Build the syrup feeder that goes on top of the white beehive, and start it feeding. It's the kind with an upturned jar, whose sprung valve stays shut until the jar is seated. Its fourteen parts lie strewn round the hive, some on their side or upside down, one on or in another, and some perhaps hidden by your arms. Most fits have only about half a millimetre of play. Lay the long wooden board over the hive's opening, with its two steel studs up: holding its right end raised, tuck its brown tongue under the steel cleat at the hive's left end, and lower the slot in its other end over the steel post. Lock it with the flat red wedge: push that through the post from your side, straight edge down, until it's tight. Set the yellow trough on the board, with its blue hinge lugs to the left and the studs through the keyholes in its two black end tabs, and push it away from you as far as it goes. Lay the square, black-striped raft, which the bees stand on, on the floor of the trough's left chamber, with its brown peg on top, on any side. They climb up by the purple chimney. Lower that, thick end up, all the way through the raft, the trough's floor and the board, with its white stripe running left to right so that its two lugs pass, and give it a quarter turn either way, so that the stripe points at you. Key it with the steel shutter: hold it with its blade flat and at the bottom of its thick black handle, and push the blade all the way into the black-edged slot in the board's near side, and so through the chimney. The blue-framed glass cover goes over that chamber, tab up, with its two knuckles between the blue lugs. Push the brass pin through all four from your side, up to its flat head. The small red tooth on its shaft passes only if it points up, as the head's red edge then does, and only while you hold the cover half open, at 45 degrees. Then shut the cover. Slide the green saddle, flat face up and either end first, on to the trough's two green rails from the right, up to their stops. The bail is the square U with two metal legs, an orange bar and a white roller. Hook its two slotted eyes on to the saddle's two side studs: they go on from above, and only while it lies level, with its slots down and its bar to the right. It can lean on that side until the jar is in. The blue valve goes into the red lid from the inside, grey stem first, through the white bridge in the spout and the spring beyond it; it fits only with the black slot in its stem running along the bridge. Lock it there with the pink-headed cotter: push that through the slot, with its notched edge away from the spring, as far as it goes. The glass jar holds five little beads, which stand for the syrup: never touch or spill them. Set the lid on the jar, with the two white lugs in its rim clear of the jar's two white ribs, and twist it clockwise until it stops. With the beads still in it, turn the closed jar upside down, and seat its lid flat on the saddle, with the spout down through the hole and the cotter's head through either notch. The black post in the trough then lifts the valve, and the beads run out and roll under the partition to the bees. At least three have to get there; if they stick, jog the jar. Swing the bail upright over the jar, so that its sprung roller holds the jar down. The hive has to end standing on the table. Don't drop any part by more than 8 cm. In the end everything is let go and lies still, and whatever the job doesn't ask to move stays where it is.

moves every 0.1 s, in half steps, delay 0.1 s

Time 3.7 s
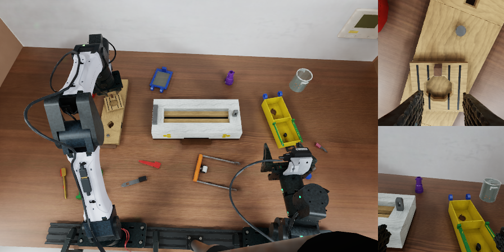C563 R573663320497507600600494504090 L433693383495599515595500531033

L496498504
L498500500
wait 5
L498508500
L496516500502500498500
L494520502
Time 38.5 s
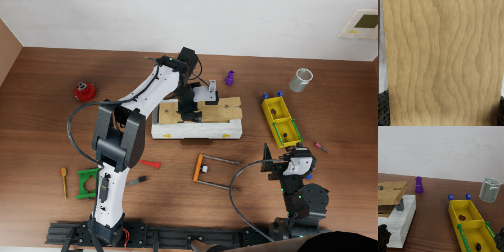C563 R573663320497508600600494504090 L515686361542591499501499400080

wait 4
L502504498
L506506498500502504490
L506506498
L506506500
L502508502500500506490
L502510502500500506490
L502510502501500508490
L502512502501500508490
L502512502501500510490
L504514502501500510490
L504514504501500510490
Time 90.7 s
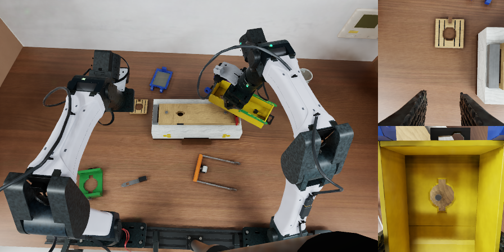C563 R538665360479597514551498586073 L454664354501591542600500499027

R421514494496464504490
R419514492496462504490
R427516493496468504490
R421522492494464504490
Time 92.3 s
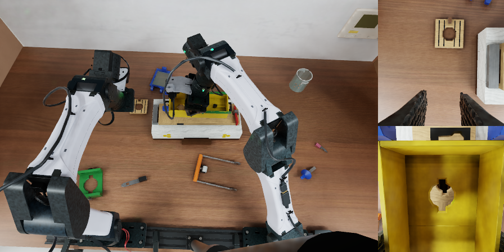C563 R505672358473596504501497600073 L454664354501591542600500499027

R489546489490496501490
R489540489490496501490
R491532489492496501490
R491528489492496501490
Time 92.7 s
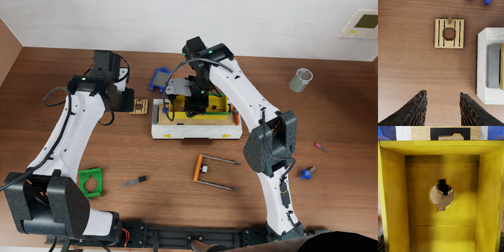C563 R505675358474596503501497600073 L454664354501591542600500499027

R493526486492498501490
R491524489492498501490
R493522488492498501490
R493516490494498502490
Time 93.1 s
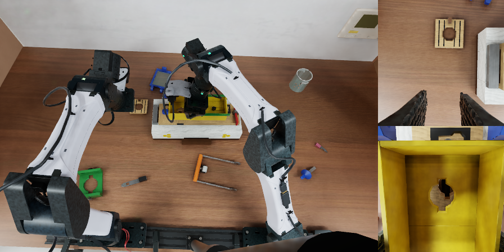C563 R505676357474596502500498600073 L454664354501591542600500499027

R495516492494498500490
R498512496
R498506500
R498506500
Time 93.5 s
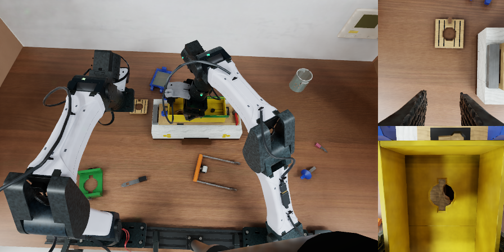C563 R504677356473596500499500600073 L454664354501591542600500499027

hold
hold
R500496502
R500496502
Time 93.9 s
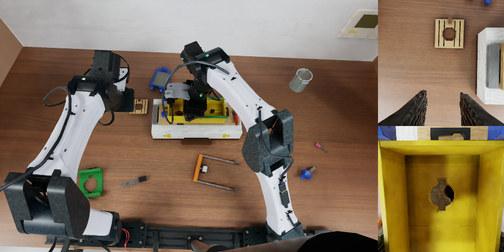C563 R504679356473596499499501600073 L454664354501591542600500499027

R500496502
R500494504
R500494504
R500496504
hold
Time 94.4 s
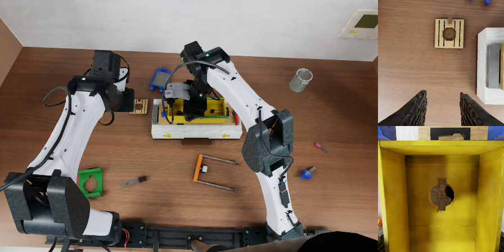C563 R504678356473596499499501600073 L454664354501591542600500499027

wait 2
R502504502
R502510502
R504516502500502498490
R506522500
R508522495496502496490
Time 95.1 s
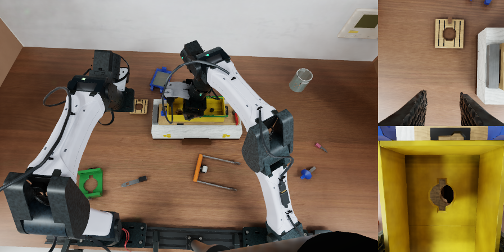C563 R503678357473596501499499600073 L454664354501591542600500499027

R510520493496502494490
R510518493496502494490
R508518493496502496490
R508518493496502496490
R510518493496502494490
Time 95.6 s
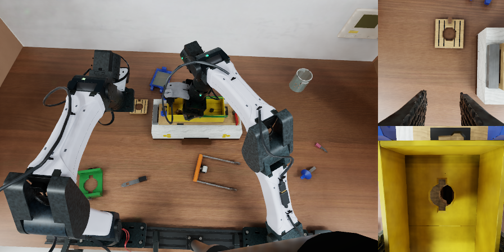C563 R503679357473596500499499600073 L454664354501591542600500499027

R508514495
R506508498
R504506500
R502504500
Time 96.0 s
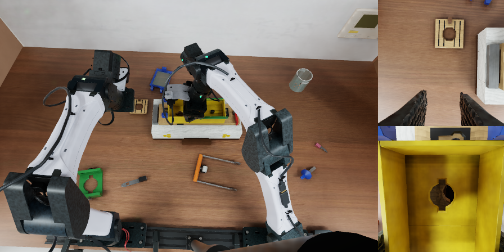C563 R504680357474597499499500600073 L454664354501591542600500499027

hold
hold
hold
hold
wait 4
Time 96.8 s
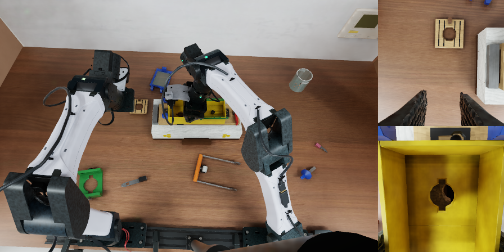C563 R504681357475597499499501600073 L454664354501591542600500499027

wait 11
R498500502502500502490
R498502502
R498506502
R500508498
R502510496
R504512494
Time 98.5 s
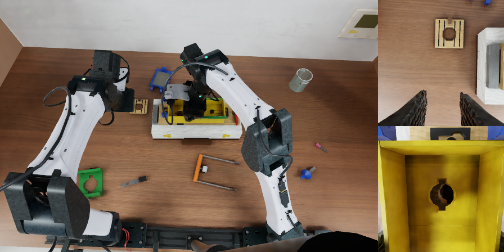C563 R504681357474597500499500600073 L454664354501591542600500499027

R504512494
R502512494
R504514494
R505516492
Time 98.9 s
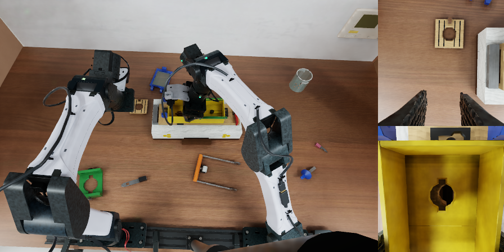C563 R504682358474597500499499600073 L454664354501591542600500499027

R503518492
R503518492
R505518492
R503518492
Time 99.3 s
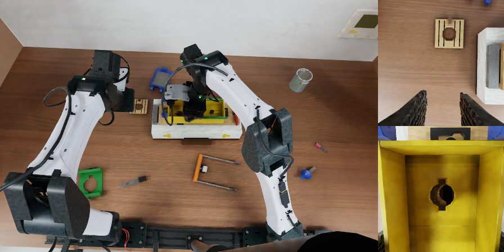C563 R504682358474597501500499600073 L454664354501591542600500499027

R503518492
R505518492
R503518492
R503516492494498498490
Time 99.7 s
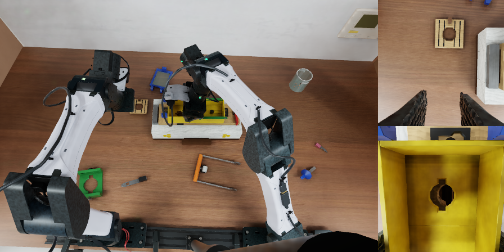C563 R504682358474597502500498600073 L454664354501591542600500499027

R504516494494498498490
R504516494494498498490
R504516494494500498490
R504516494494500498490
R504516494494500498490
R504516494494500498490
R504516494494500498490
R502514494
R502514494
R502514496
R502514496
R502514496
R502514496
R502510496
R504506496
R504500496
R504496496
R504492496
R504488500
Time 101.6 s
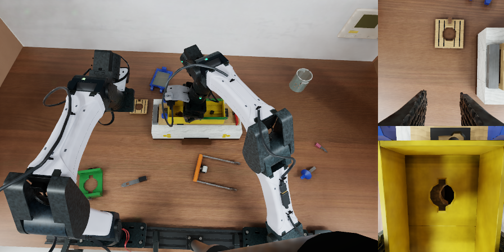C563 R504682357474597500499500600073 L454664354501591542600500499027

R500472506
R499454508
R499448510506502502490
R501444510508502501490
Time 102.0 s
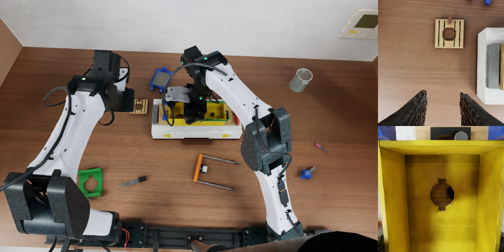C563 R504683356475597496499504600073 L454664354501591542600500499027

R501452510510502501490
R501458510510502503490
R501458510510502503490
R503464510510502503490
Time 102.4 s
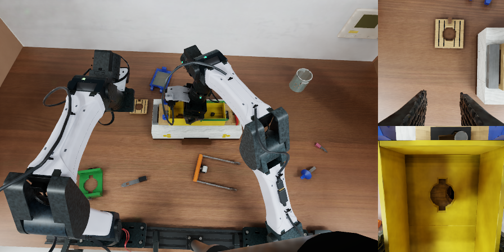C563 R505683356475597495499505600073 L454664354501591542600500499027

R501470510510502503490
R501472508510502503490
R502472506508502501490
R502472506508502501490
R502472506508502501490
R502470506508502501490
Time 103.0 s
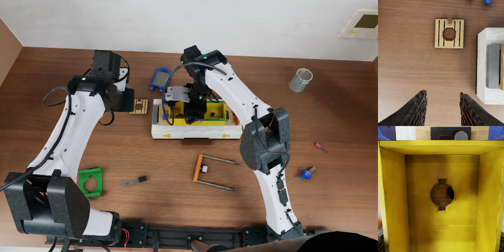C563 R505683356475597495499505600073 L454664354501591542600500499027

R502472506508502501490
R502472506508502501490
R502472506508502501490
R502472506508502501490
R502474504506502502490
R500474504506502502490
R500474506506502502490
R500474506508502501490
R498474506508502501490
R500476504506502502490
R500476504506502502490
R500476506506502502490
R498478506506502502490
R498478506506502504490
R498478506506502504490
R500478504
R500480502
R498480502
R498480502
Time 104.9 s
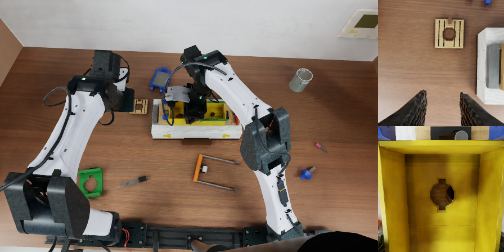C563 R505683356475597496499504600073 L454664354501591542600500499027

R498480502
R498480502
R496480500
R498482502
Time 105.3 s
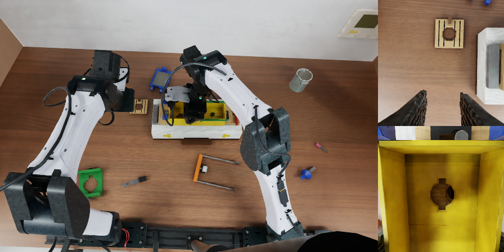C563 R505683356476597496499504600073 L454664354501591542600500499027

R498482502
R498482502
R498482502
R498482502
R498482502
R498482502
R498482502
R496482502
R498482502
R496482502504500500490
R494480502506498498490
R492480505506500498490
R494480506506500500490
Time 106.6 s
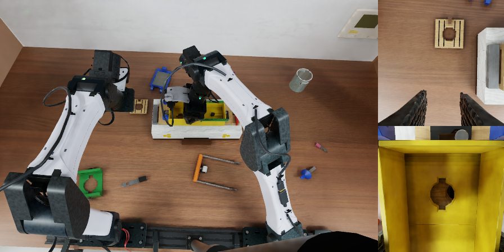C563 R505683356477597497499503600073 L454664354501591542600500499027

R494478506
R494480506
R492480507
R492480507
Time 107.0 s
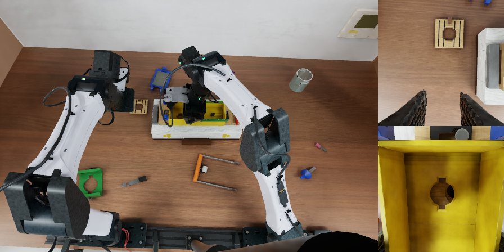C563 R505683356479598498499502600073 L454664354501591542600500499027

R492480507
R490480505
R490480505502500506490
R490480505502500506490
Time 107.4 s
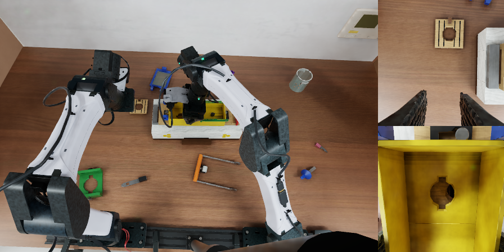C563 R505683356480598498499501600073 L454664354501591542600500499027

R490480505502498506490
R490480507502500506490
R490480505503498508490
R488480507503498508490
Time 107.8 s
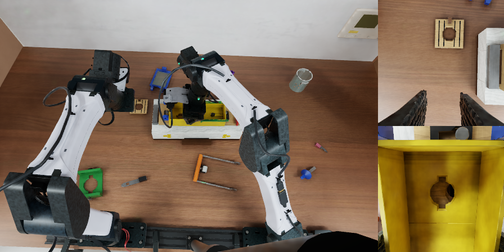C563 R505683356481598498499502600073 L454664354501591542600500499027

R488480507503498508490
R488480507503498508490
R493480509503498508490
R497480510503498508490
R495482512503498508490
R495480512503498508490
R493480513503498508490
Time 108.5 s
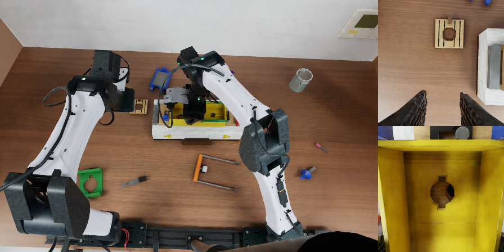C563 R505683355481598498499502600073 L454664354501591542600500499027

R493480513505498510490
R491482515505498510490
R491482515505498510490
R491482515505498510490
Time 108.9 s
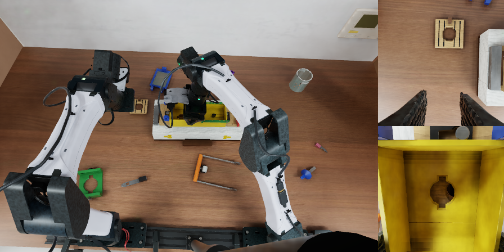C563 R506683355482598497500503600073 L454664354501591542600500499027

R491482515505498510490
R491482515505498510490
R491482515505498510490
R491482515505498510490
R491482515505498510490
R491482515505498510490
R491480517507498512490
R491478519507498512490
R491480517507498512490
R491480517507498512490
R493480515505498512490
R493480515505498512490
R493480515505498512490
R493480515505498512490
R493480515505498512490
R493480515505498512490
R491480517507498512490
R491480517507498512490
R493480515505498510490
R493480515505498510490
R491480517507498512490
R491480519507498512490
R491480515505498512490
R493482515507498512490
R491484517507498512490
R493486515505498512490
R493488515505496512490
R493490515505496512490
R493492515505498512490
R493494515505496512490
R493496515505496510490
R495500514505496510490
R495502514505498510490
R495504514505498510490
R495506512505496510490
R495506512503496510490
R495504514503496510490
R495506514503496510490
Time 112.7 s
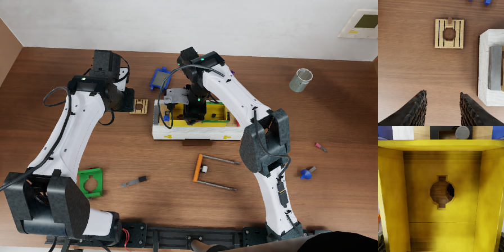C563 R506683355482598498500502600073 L454664354501591542600500499027

R495504514503496510490
R495506514503496510490
R495504514503496510490
R495506512503496510490
R495504514503496510490
R495504512503496510490
R495504514503496510490
R495506512503496510490
R495504512503496510490
R495504512501496510490
R495504512501496508490
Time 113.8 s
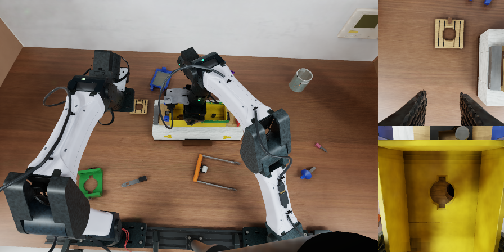C563 R506682355481598500500500600073 L454664354501591542600500499027

R496512504
R490562495493488488490
R481580489493482482490
R483580491491482485490
